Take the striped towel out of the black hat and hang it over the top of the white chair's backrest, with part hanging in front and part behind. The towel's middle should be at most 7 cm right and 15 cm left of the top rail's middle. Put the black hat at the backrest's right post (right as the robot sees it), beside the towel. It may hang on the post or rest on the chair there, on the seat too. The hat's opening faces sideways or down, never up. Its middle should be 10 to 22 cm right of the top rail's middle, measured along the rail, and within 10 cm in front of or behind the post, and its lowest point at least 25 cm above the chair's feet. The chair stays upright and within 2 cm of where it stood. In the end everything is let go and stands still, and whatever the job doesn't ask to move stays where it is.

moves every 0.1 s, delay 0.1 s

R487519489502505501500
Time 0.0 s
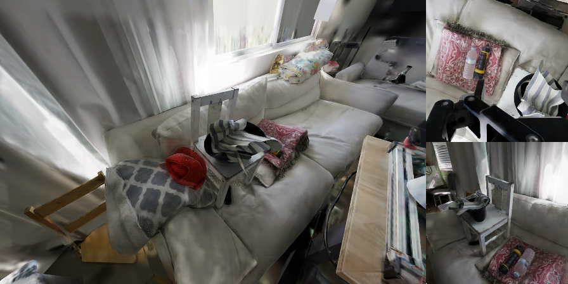C543 R579499370519598498453507412085e649438287

R474538479504511503500
R461555469506515504500
R457564463507518505500
R458566461508519506500
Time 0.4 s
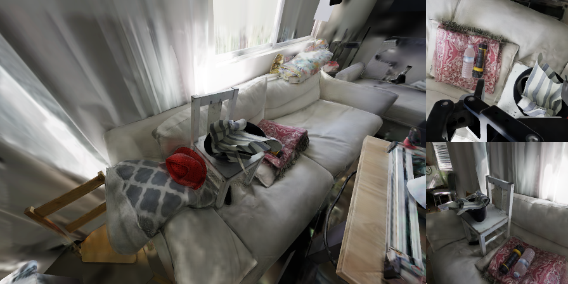C543 R571509365517599500445510417085e649437287

R459565461508519506500
R460563462508520507500
R460563463507520507500
R459563464507520507500
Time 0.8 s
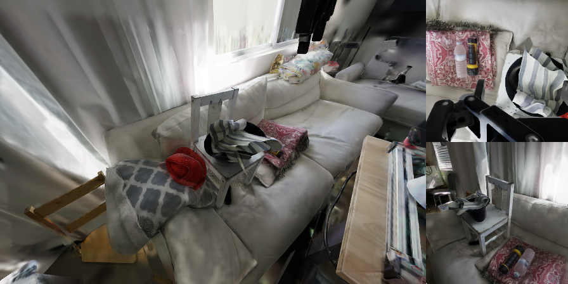C543 R558528354513599506430513429085e647438286

R458564465506520506500
R457564465506520506500
R456565466506520506500
R456565468507519505500
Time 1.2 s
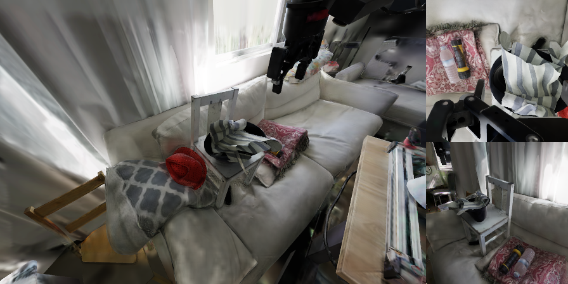C543 R545547342508599511417513445085e640438288

R456565469507519505500
R455566469507519505500
R453566468507519505500
R465548478504514504500
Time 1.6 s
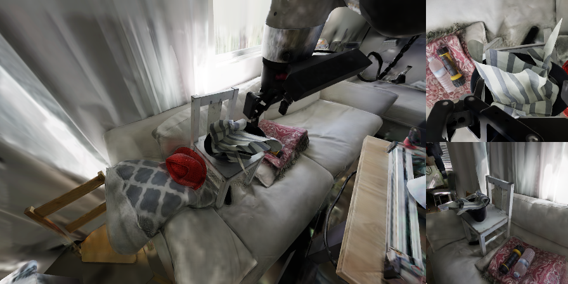C543 R533566332506598518408512463085e629439294

R475528488501509503500
R484511499500505502500
R489500505501503501500
R493496506
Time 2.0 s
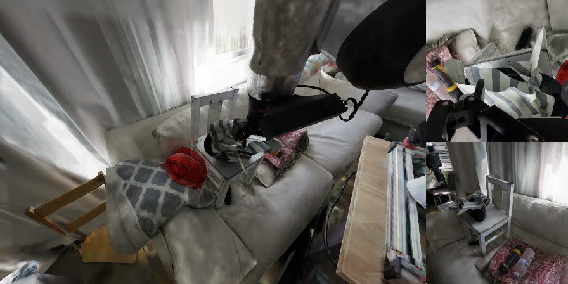C543 R527576327506598519405511471085e619442300

R495497505
R498499504
R500500503
R501501502
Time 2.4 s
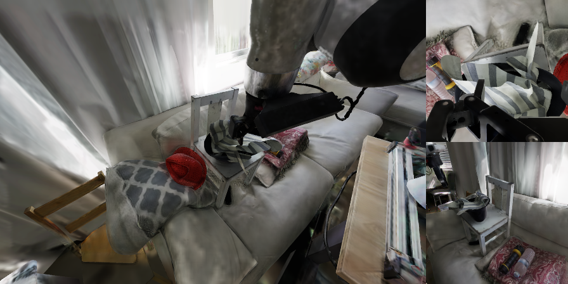C543 R525575327504598520404510472085e619442300

R501501501
hold
hold
hold
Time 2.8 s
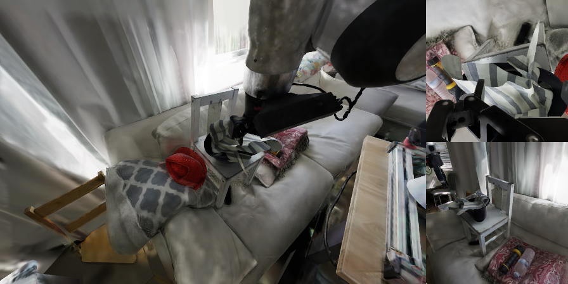C543 R525576328505598520404511473085e618443301

hold
hold
R495513498500501500483
R489527495500502500483
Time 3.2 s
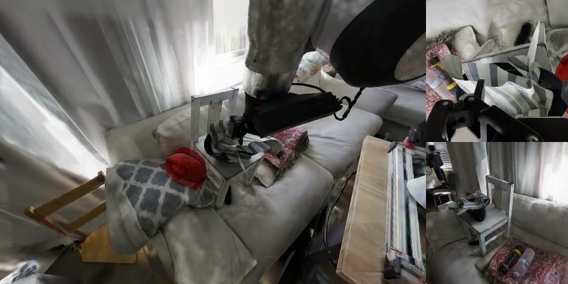C543 R525576328505598520404511473084e618443301

R486533494500502500485
R481542491499502501477
R478546490498503502482
R478542491498503502484
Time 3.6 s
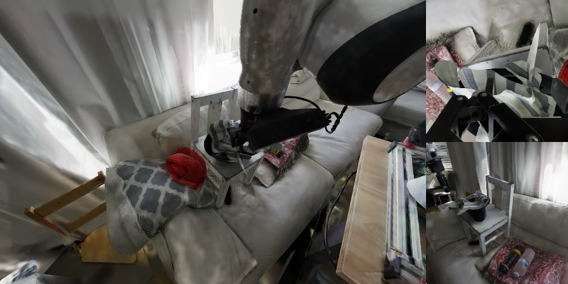C543 R524584327507597521404513475061e612446305

R482540494498502502491
R485535497
R488531499
R491521499
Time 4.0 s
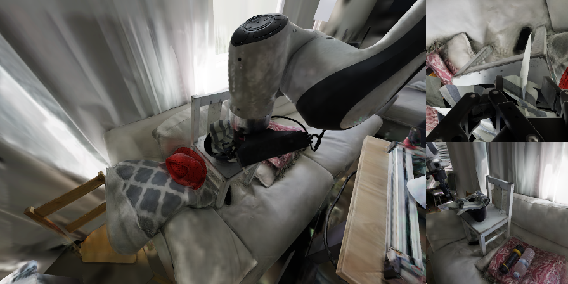C543 R521595327508598520403513477047e603452310

R493517498
R494514498
R494512498
R495512498
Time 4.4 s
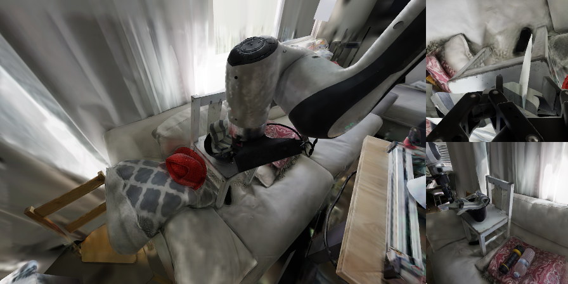C543 R520601328509598520403513478047e600455312

R495512497
R495512497
R495511497
R495509497
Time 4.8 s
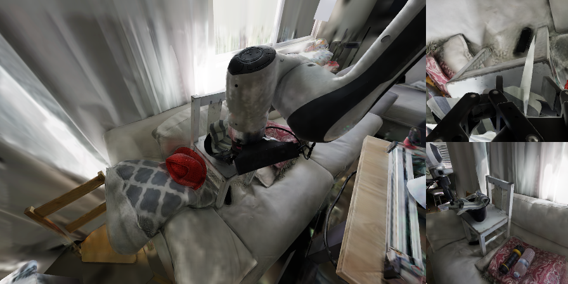C543 R520604328509598520403513478047e598456313

R495506496500499503460
R494504496500499503460
R495502495500499503460
R495501495499499503466
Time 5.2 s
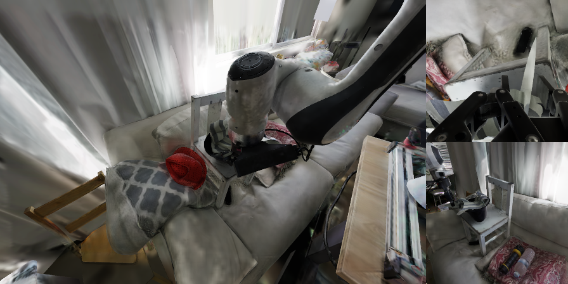C543 R520605329508598520403513478030e597457313

R495501495499499502475
R496501496499500502485
R497501497499500502494
R498501497499500501495
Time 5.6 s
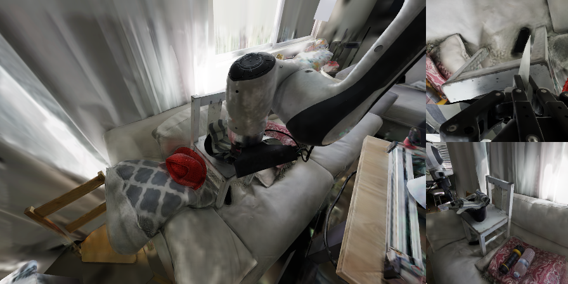C543 R519606328507598520403512477006e597457313

R499500497499500501495
R500500497499500501495
R500500498
R501500498
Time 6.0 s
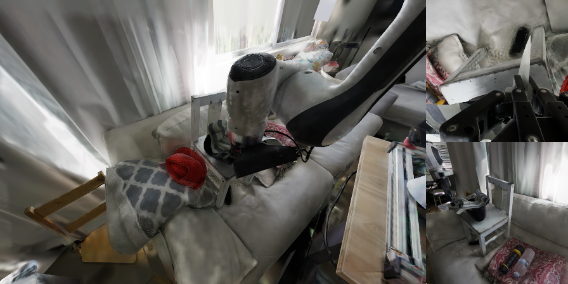C543 R519606328506598520403511477006e597457313

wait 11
R501498501
R501498501
R501498501
hold
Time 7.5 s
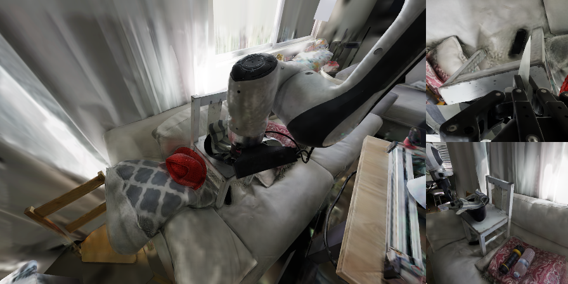C543 R519606327506598519403510477006e597457313

R498477509501498499495
R495456518501497500495
R493437527501496499495
R492425532502495499495
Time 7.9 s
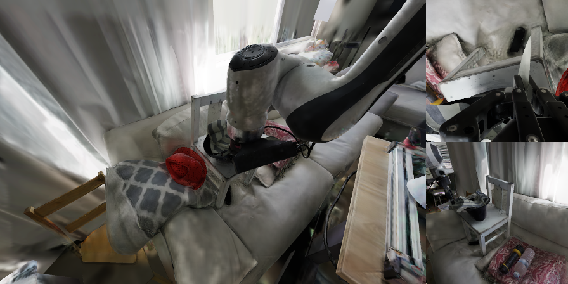C543 R518601329505598519404509475005e599455312

R492422532502495499495
R492423530501495499495
R493426529501495498496
R493428529501495498496
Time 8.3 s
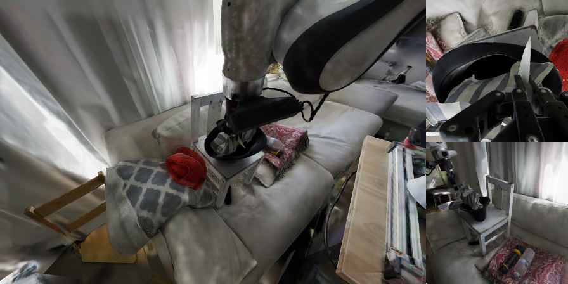C543 R514578339503598520405509470005e610448308

R492429530501496498496
R492429530500496498496
R491429531500496498496
R490429531500496498496
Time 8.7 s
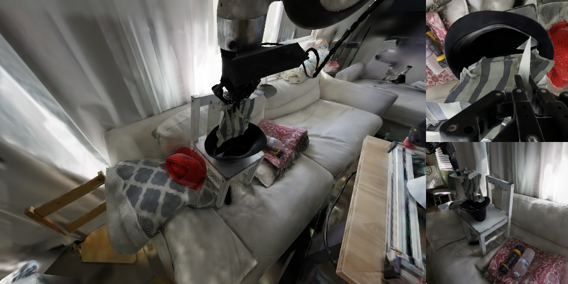C543 R512557347502598521407509465005e617444304

R490429531500496498496
R489430532500496498496
R486433536500496498496
R482435540499496498496
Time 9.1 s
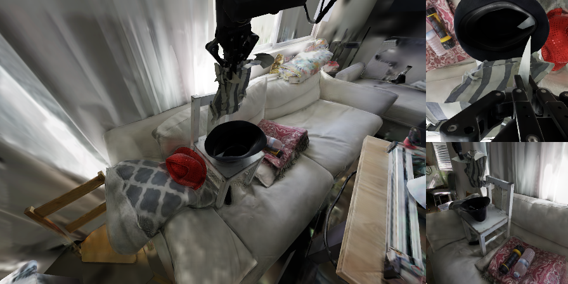C543 R510536355500597522409509460005e620442303

R475445549499497498496
R467455556
R462473557
R459488557498501498496
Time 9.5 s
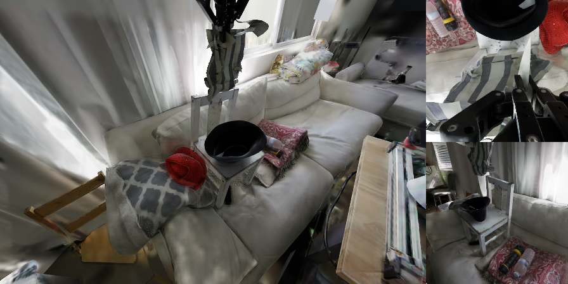C543 R505517366499597523411509456005e617444306

R459498556499501497496
R468502544499502497496
R469503543500502497496
R469502544501502498496
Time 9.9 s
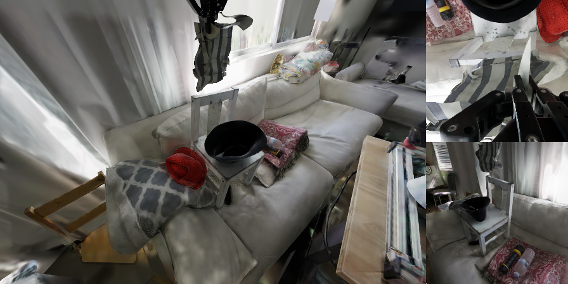C543 R496514378499598521411508455005e607452315

R467501548501502498496
R473502540501503498496
R473514538501503498496
R473526537501503498496
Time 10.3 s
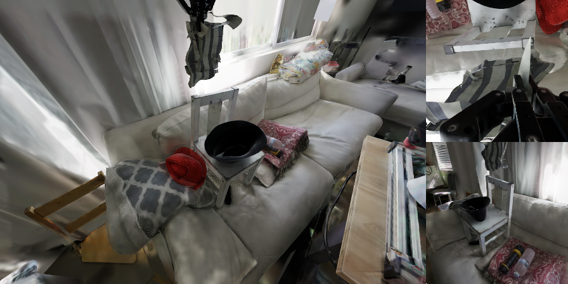C543 R488514387499598521411508454005e597461322

R476529534501503498496
R482539526502503498496
R488545518502503498496
R494542513502503498496
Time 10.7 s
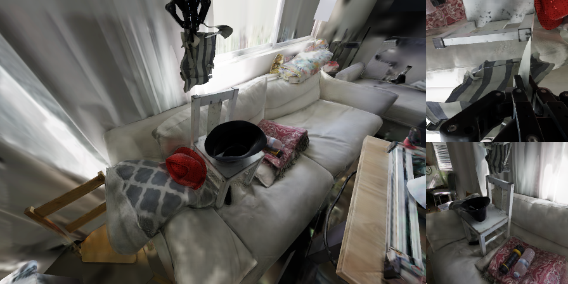C543 R482522392499598519412509454005e589472326

R496542509503504499496
R499542507503504499496
R502541506504505499496
R504531507504505499496
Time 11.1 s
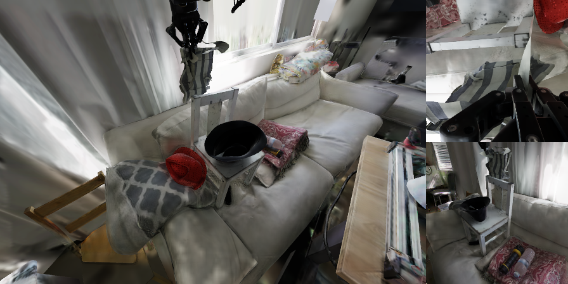C543 R479534391500598519412509453005e587474327

R506526507504505499496
R506521508503505499496
R507519508503504499496
R507517508503504499496
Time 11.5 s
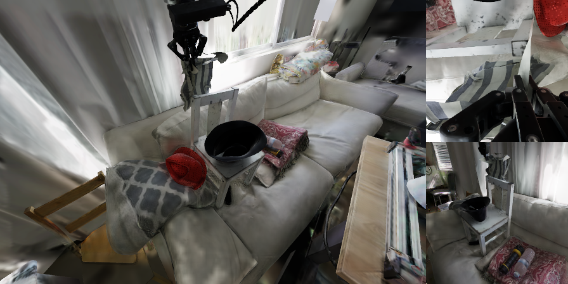C543 R479542390500598519412509453005e588474327

R507515508503504500496
R507513508503505500496
R508512508503505499496
R508511509503505499496
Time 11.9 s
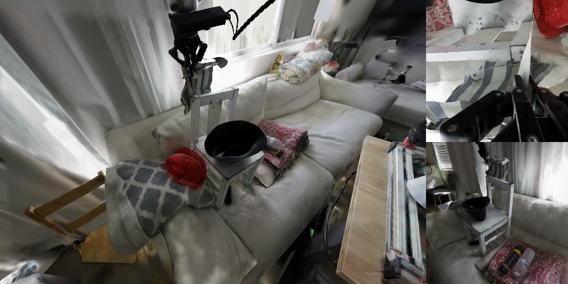C543 R478546390500598519412509453005e588474327

R507511509503504499496
R507508510504504500496
R507506510504504500496
R507504510503505499496
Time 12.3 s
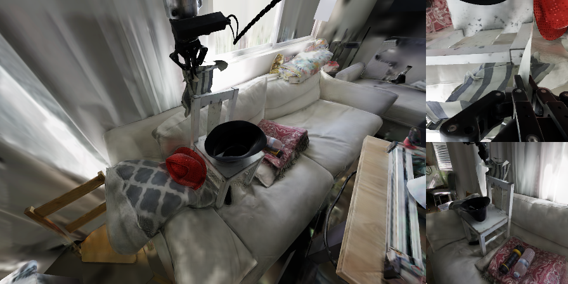C543 R478549389500598519412509453005e588474327

R508502510503505499496
R507501510503505499496
R507501510503504499496
R507502508502503499496
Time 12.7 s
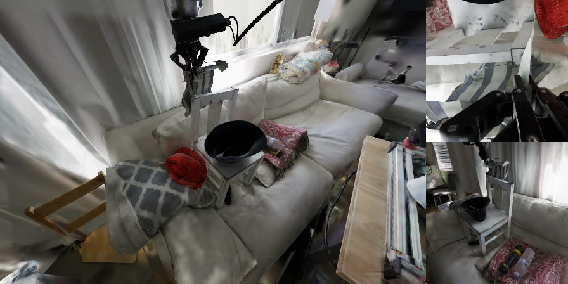C543 R479549390500598520411509455005e588474327

R505502505
R503501502
hold
hold
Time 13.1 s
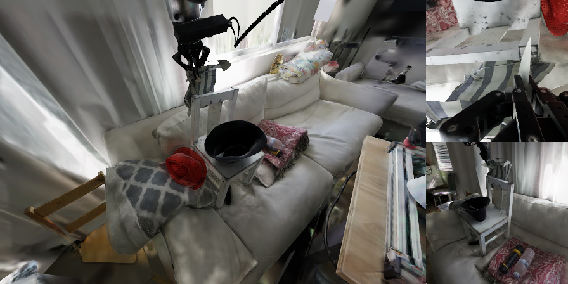C543 R481550392501598522410511457005e588474327

R498499499
R498500499
R498500499
R498501499
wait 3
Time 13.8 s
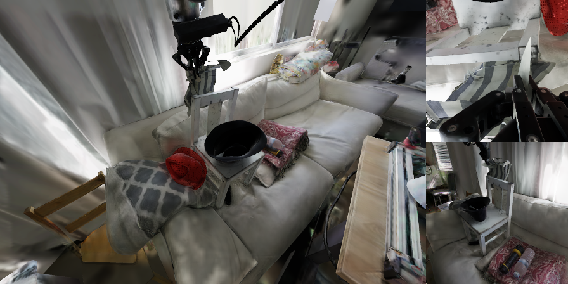C543 R480549392501598522410511457005e589473327

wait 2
R506505488
R513510475
R515510474
R523510468
R528509466
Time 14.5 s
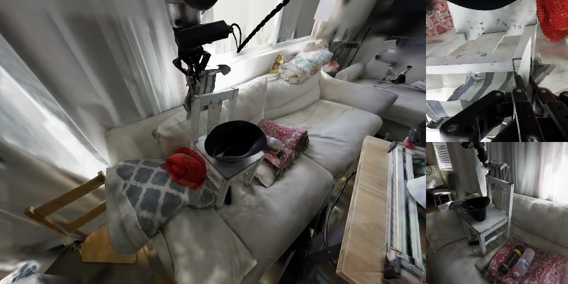C543 R481553386500598521411510456005e590470326

R527506472
R529512471
R529517471
R525516476
